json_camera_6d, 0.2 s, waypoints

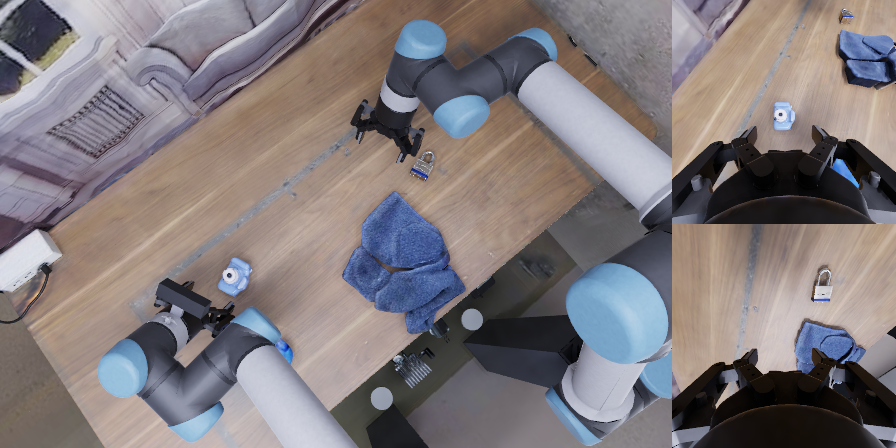R 92 -157 1056, -16 48 86, 88 47 -10, 85. L -255 146 1023, 23 -26 94, 89 44 -9, 85. Camera 1176, 0 -20 -98
{"right": {"position": [0.092, -0.157, 1.056], "rotation": [0.451, -0.740, 0.499, 0.878, 0.469, -0.098], "gripper": 0.085}, "left": {"position": [-0.255, 0.146, 1.023], "rotation": [0.392, -0.858, -0.331, 0.892, 0.443, -0.094], "gripper": 0.085}}

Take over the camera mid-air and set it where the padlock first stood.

{"done": true}
